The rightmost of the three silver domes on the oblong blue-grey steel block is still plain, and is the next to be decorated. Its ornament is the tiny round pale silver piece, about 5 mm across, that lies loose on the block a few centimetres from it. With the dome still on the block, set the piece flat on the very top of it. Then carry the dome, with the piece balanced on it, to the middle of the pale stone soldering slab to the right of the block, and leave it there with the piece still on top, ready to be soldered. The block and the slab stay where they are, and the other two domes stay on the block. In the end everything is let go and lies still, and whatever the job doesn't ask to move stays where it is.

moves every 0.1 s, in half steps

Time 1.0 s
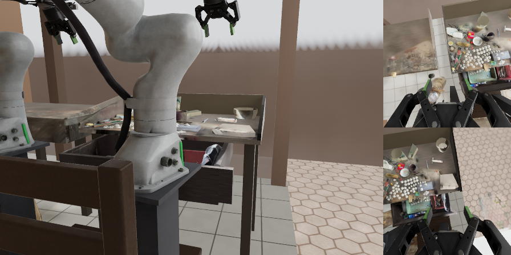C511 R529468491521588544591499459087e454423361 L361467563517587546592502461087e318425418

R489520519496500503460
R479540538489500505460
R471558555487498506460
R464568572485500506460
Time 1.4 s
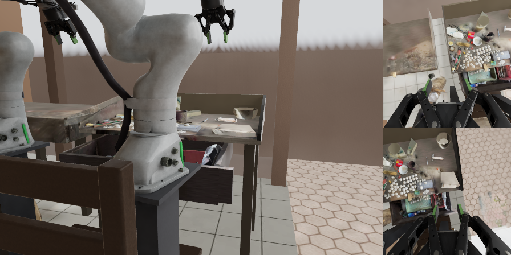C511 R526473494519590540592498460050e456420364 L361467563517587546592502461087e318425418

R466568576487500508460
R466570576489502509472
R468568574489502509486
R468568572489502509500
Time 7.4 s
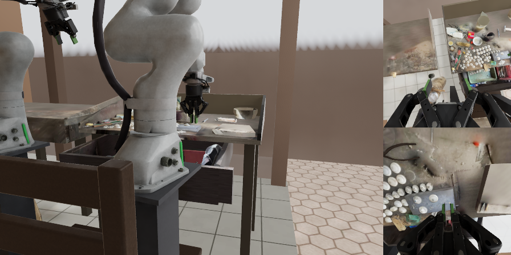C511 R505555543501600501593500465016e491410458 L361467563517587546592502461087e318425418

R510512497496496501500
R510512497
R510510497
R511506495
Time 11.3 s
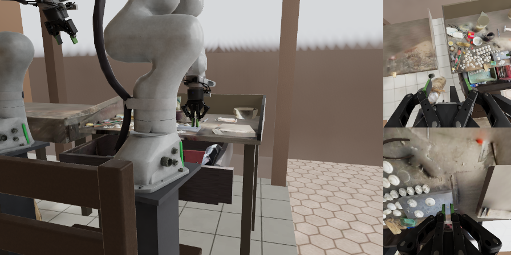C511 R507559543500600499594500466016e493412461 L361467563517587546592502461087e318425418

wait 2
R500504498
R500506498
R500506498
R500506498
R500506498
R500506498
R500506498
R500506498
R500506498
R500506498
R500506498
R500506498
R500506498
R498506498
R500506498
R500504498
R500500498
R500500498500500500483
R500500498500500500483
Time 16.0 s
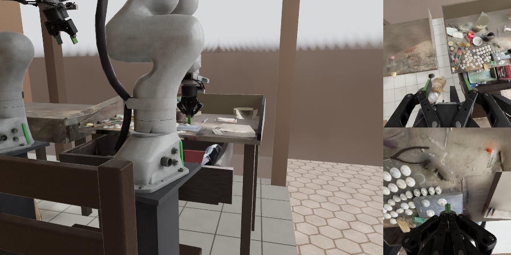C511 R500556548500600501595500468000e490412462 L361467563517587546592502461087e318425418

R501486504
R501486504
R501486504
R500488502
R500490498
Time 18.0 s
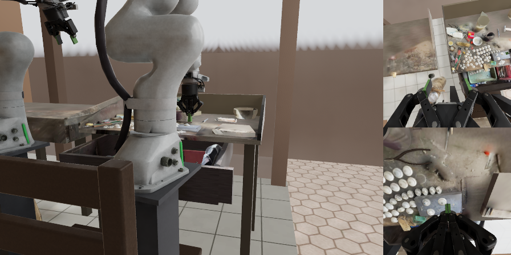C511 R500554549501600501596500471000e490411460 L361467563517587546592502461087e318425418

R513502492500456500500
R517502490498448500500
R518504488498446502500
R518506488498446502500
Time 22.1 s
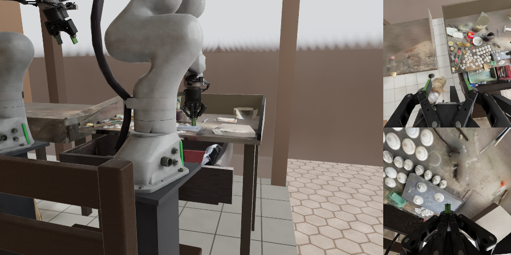C511 R504558547501600501594499534006e495413462 L361467563517587546592502461087e318425418

R498486498498500502515
R497488494
R497486496
R497486496
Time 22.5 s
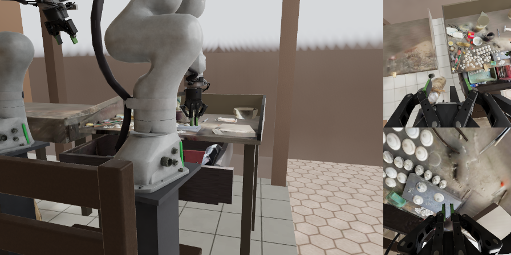C511 R504558547500600500594500534016e495413462 L361467563517587546592502461087e318425418

R497486496
R496488497
R496488497
R498490498
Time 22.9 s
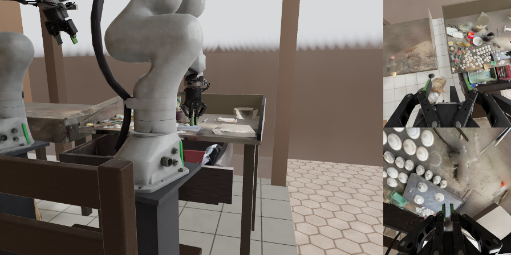C511 R504558547500600499594501534016e495413462 L361467563517587546592502461087e318425418

R501490496
R501492496
R501496494
R501498494
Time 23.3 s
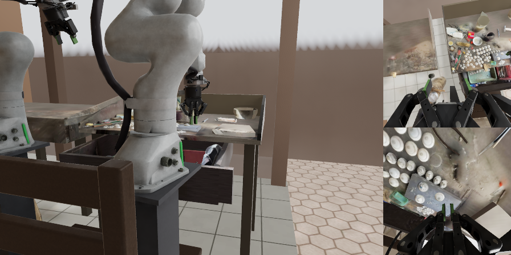C511 R504556547500600499594500534016e495413461 L361467563517587546592502461087e318425418

R501502494
R501502494
R499502496
hold
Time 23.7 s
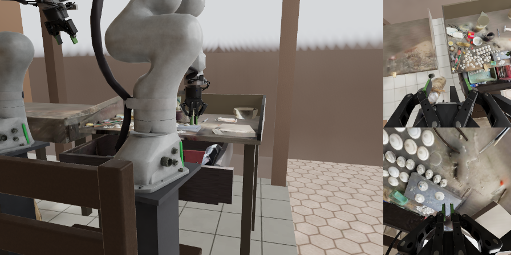C511 R504557546500600499594501534016e495412461 L361467563517587546592502461087e318425418

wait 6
R505500505
R509500509
R513502512
R516504516
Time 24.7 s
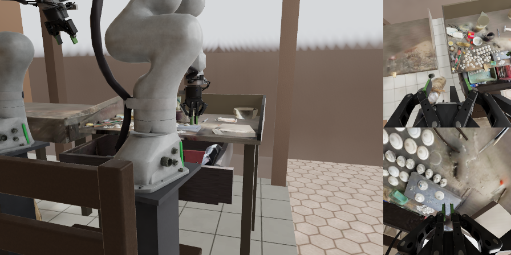C511 R505557546500600499594500534016e495412461 L361467563517587546592502461087e318425418

R514504518
R510504517
R508504515
R506506513
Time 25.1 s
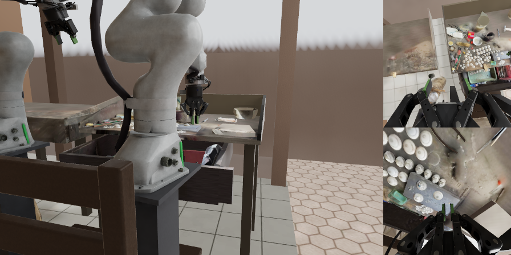C511 R505556546500600500594500534016e495412460 L361467563517587546592502461087e318425418

R506506513
R506506513
R506506513
R505508509
R503510506
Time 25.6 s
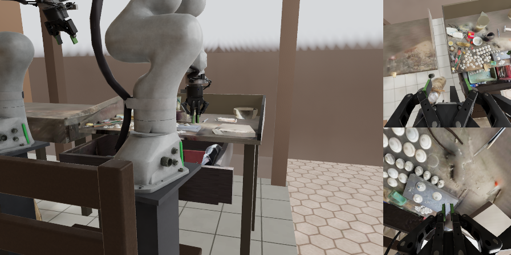C511 R506556548500600500594500534016e495413461 L361467563517587546592502461087e318425418

R502512502
R500510502
R498506502
hold
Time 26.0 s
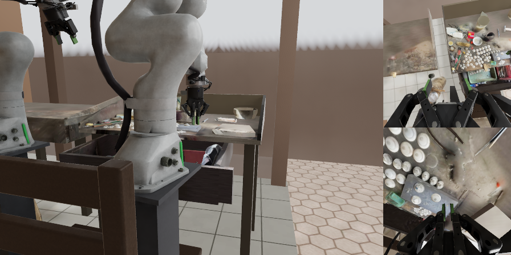C511 R506557548500600500594501534016e496414462 L361467563517587546592502461087e318425418

hold
R498496498
R498496498
R499496496
R498496498
R500496498
R500496498
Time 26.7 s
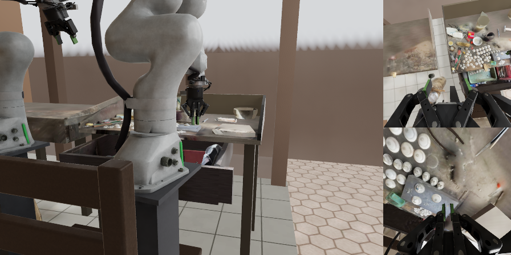C511 R506557548500600499594501534016e496414462 L361467563517587546592502461087e318425418

R502496498
R502496498
R503500496
R501504496
R500506498
R498508498
R498508498
R498510498
R500512498
R500514498
R500516498
R498516498
R498516498
R498516498
R498516500
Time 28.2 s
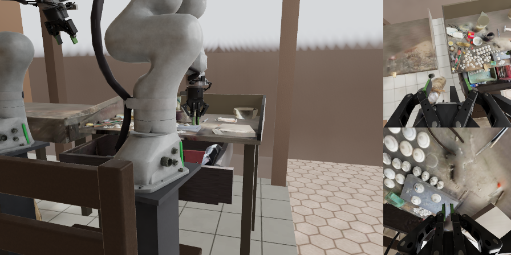C511 R506558548500600499594501534016e496414462 L361467563517587546592502461087e318425418

R498514500
R500512500
R500508502
R501506504
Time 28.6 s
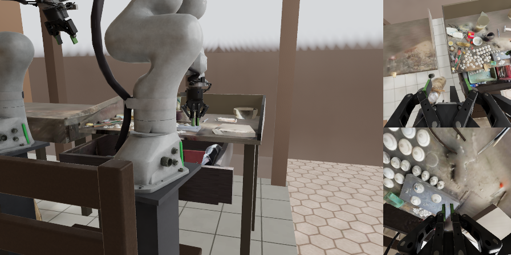C511 R506559548500600499594501535016e496414463 L361467563517587546592502461087e318425418

R502506502
R500506500
R500506500
R500506498
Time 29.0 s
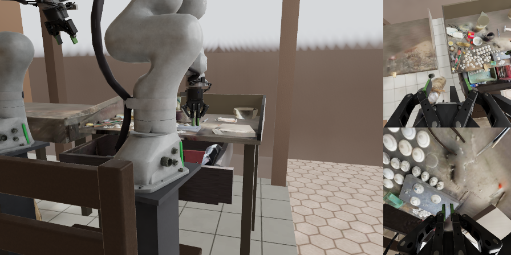C511 R506559548500600500594500535016e496414463 L361467563517587546592502461087e318425418

R500506498
R500506498
R500506498
R500506498
R500506498
R500504498
R500502500
R500502500500502500484
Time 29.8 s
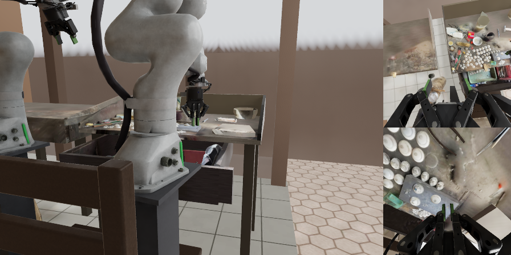C511 R506559548500600500594500535015e496414463 L361467563517587546592502461087e318425418

R500502500500502500484
R500502500500502500485
hold
hold
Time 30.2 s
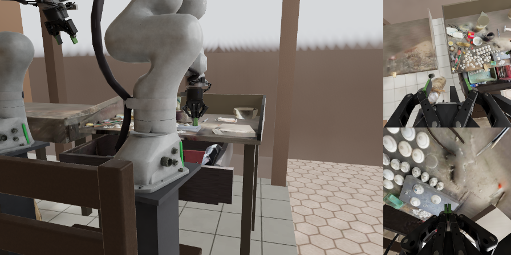C511 R506559548500600500594500534003e496414463 L361467563517587546592502461087e318425418

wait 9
R500498498
R500494500
R500488498
R500480498
R500472498
R500462498
R496458499
R494452501
R483448506
R475446509
R464446511
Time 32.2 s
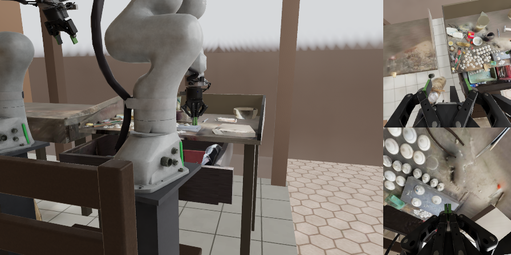C511 R505558549500600500594500534003e496414463 L361467563517587546592502461087e318425418

R458448511
R460452509
R471454506
R477456505
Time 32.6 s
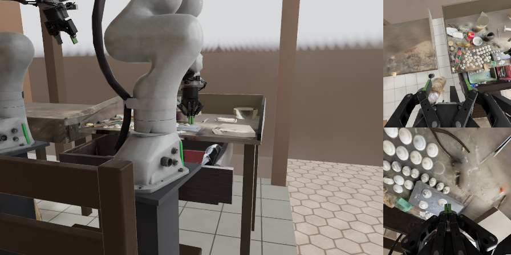C511 R500557551500600500594500534003e494414463 L361467563517587546592502461087e318425418

R479458505
R477460505
R477460505
R477464505
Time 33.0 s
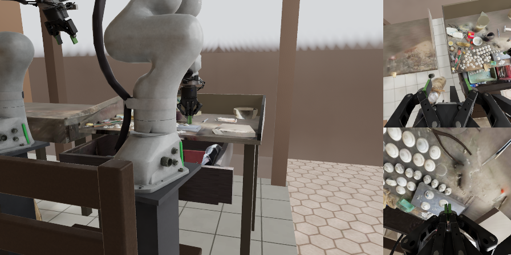C511 R499557551500600500594500534003e494414463 L361467563517587546592502461087e318425418

R477466505
R481466504
R485466504
R490466503
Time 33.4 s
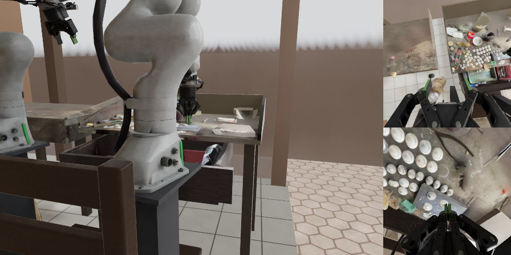C511 R497557552500600500594500534003e493414463 L361467563517587546592502461087e318425418

R492466503
R492466503
R492466503
R492468503
R494474499
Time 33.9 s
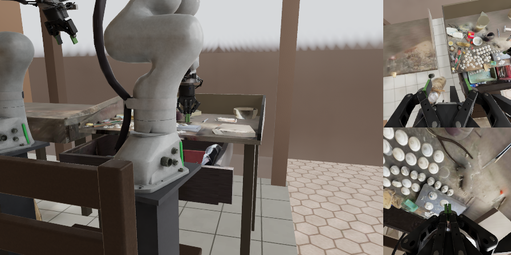C511 R497554552501600500594500534003e493413463 L361467563517587546592502461087e318425418

R496482497
R497492496
R497500496
R497506494
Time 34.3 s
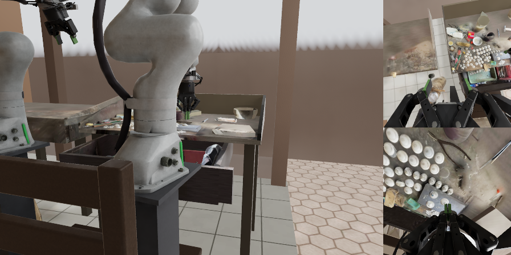C511 R496552553501600500594500534003e492412462 L361467563517587546592502461087e318425418

R499506494
R499506496
hold
hold
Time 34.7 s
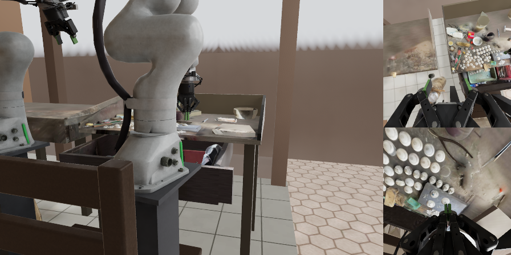C511 R496553552500600499594500534003e492412462 L361467563517587546592502461087e318425418

hold
R501500504
R501500504
R501500504
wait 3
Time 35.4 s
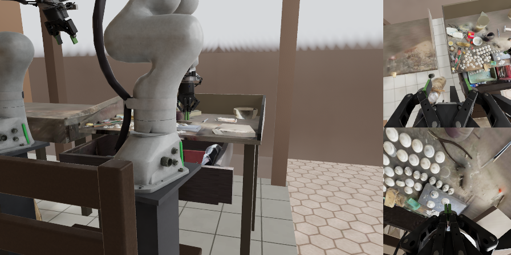C511 R496552552500600500594500534003e492412462 L361467563517587546592502461087e318425418

hold
hold
hold
hold
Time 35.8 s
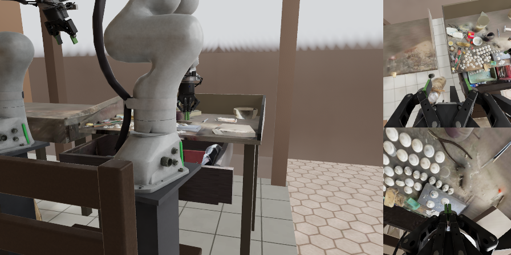C511 R496552552500600500594500534003e492412462 L361467563517587546592502461087e318425418

hold
R494502499500494500496
R490502499500488500496
R488502500500482500496
R486504500500480500496
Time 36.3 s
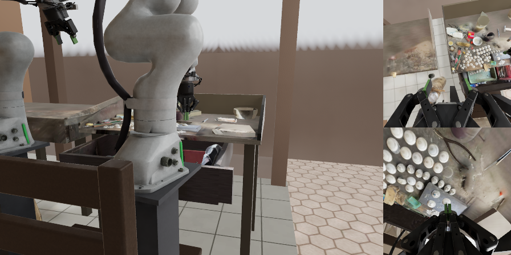C511 R495553552500600500592500540003e492412462 L361467563517587546592502461087e318425418

R490506501500482500496
R494510501500484498496
R500508502500490498496
R502508502500494498496
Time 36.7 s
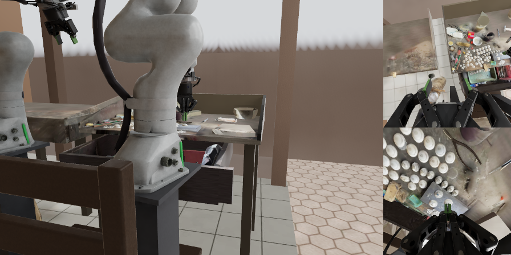C511 R493553552499600500589501546003e492412462 L361467563517587546592502461087e318425418

R504506503
R504506503
R504506503
R504506503
R504506503
R504506503
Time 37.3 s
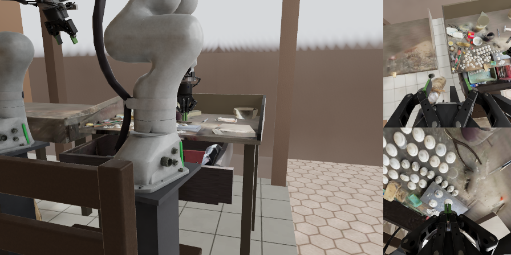C511 R494553551500600500588500547003e492412462 L361467563517587546592502461087e318425418

R502506502
R502506502
R499504504
R499504504
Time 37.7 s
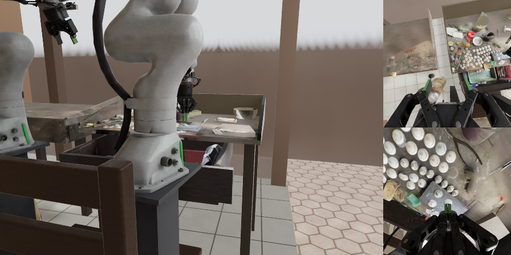C511 R494554551500600500588500548003e492413462 L361467563517587546592502461087e318425418

hold
R499500504
R499498504
R499498504
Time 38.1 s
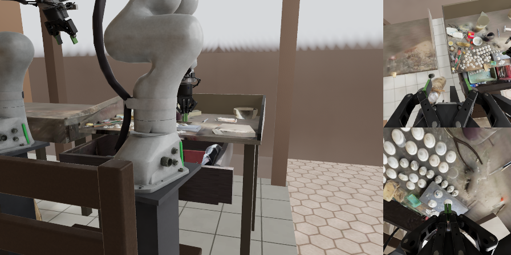C511 R494554551500600500588500548003e492413462 L361467563517587546592502461087e318425418

R501498504
hold
hold
hold
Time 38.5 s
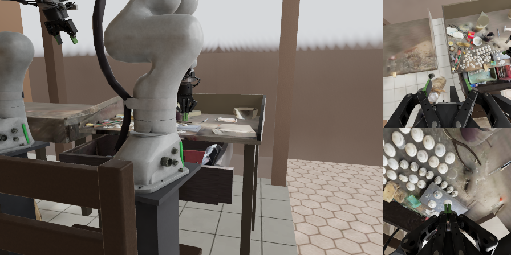C511 R494554552500600500588500547003e492413462 L361467563517587546592502461087e318425418

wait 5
R500502498
R498506498
R498510498
R498512498
R498510500
R500508502
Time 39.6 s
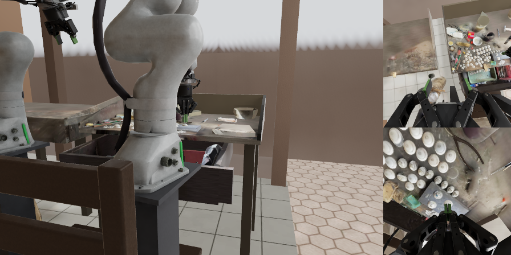C511 R494555551500600499588500547003e493413463 L361467563517587546592502461087e318425418

R500504502
hold
hold
hold
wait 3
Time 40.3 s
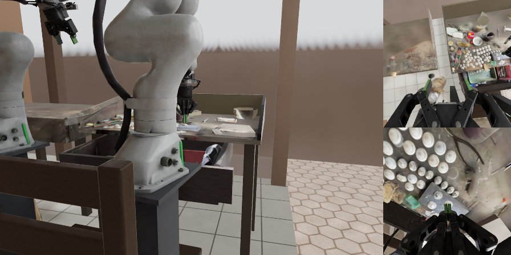C511 R494556552500600500588500547003e493414463 L361467563517587546592502461087e318425418

hold
hold
hold
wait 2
R498500500500500500534
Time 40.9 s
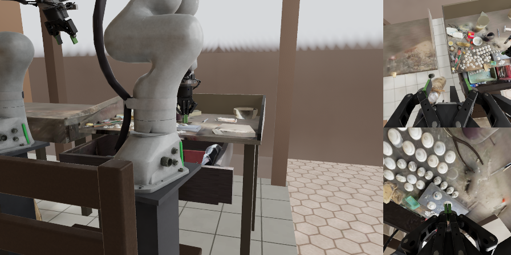C511 R494556552500600500588500547003e493414463 L361467563517587546592502461087e318425418

R498500500500500500534
R500500498500500500533
R500500498500500500522
R500500498500500500511
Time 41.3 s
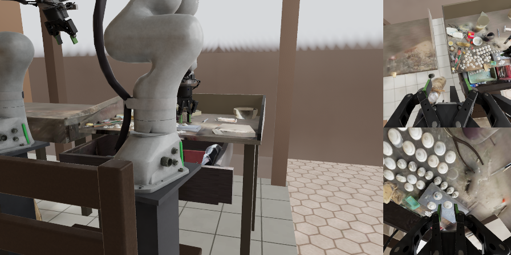C511 R494556552500600500588500547037e493414463 L361467563517587546592502461087e318425418

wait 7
R500504498
R502510498
R503512496
R502514498
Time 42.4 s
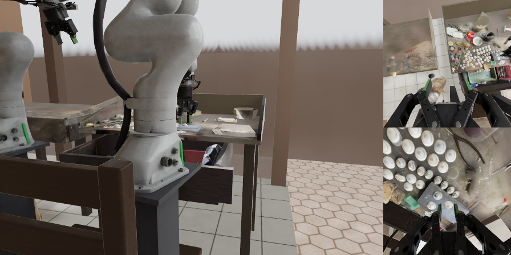C511 R494557551500600500588500547037e493414464 L361467563517587546592502461087e318425418

R500516500
R500514502500500500495
R500512502500500500495
R502508502500500500495
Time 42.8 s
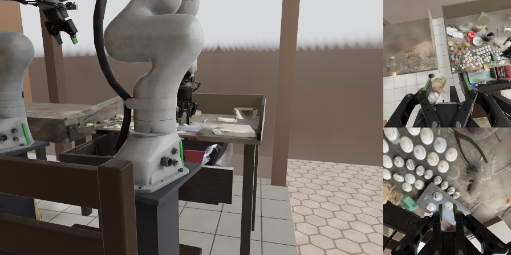C511 R494559551500600500588500547033e493415464 L361467563517587546592502461087e318425418

R502504502
R502502502
hold
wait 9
R499500504500500500494
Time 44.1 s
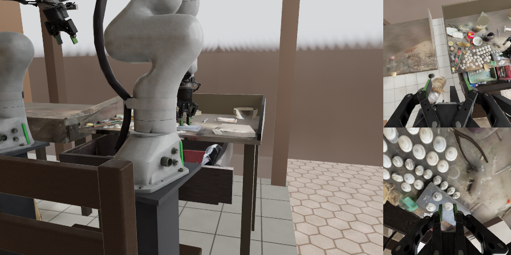C511 R494559551500600500588500547032e493415465 L361467563517587546592502461087e318425418

R499500504500500500494
R500500502500500500495
hold
hold
hold
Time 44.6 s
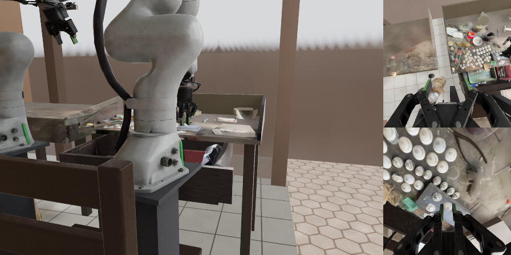C511 R494559551500600500588500547027e493415465 L361467563517587546592502461087e318425418

R500500500500500500473
R500500500500500500473
R500496500500500500473
R500492500
R500484500
R500476498
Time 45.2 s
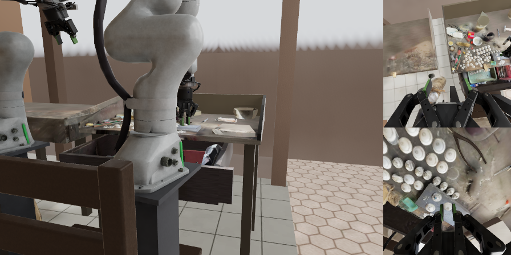C511 R494559552500600500588500547026e493415465 L361467563517587546592502461087e318425418

R500470498
R499464494
R499466492
R498468488
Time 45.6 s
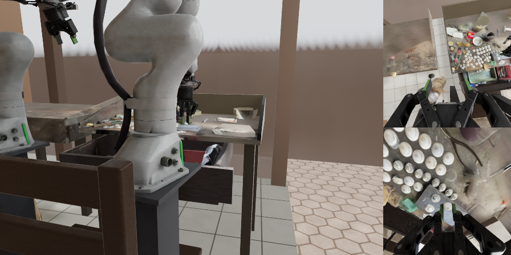C511 R494557553500600502588499547026e493415465 L361467563517587546592502461087e318425418

R496472483
R496474483
R496474483
R496476485
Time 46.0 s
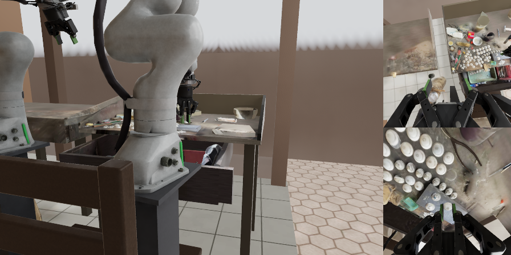C511 R494556553501600501588499547026e493414464 L361467563517587546592502461087e318425418

R496482485
R498492488
R499500490
R501504494
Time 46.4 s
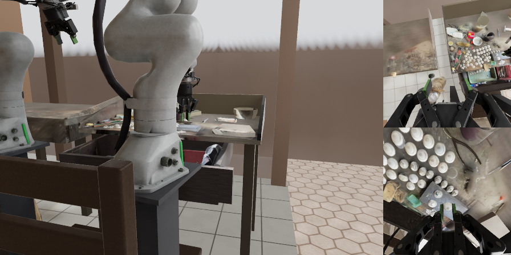C511 R494554551501600500589499546026e492412462 L361467563517587546592502461087e318425418

R500504498
R500504502
R499502504
R499502506
